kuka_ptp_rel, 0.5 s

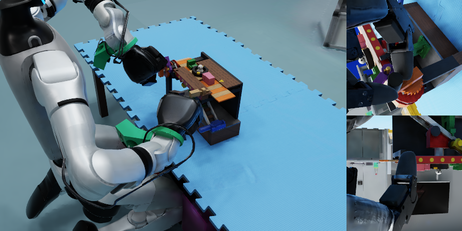R joints 9 -67 32 -15 -43 -4 -54, 256 -145 142, 62 35 -70, 40 62 67, 51, tips 3 55 128, 0 115 121, -42 46 51. L joints -92 46 -99 -23 60 -20 -31, 299 65 176, 81 49 -34, 4 52 85, 14, tips -4 -80 126, -5 -101 122, -46 -48 60. Camera -94 -681 655, 41 67 -62, 85 -53 0

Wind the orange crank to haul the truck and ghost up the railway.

R: GRIP(57.4)
L: PTP_REL {A1 2.12, A2 1.88, A3 -1.07, A4 -0.73, A5 3.27, A6 0.72, A7 1.22}
L: GRIP(0.0)
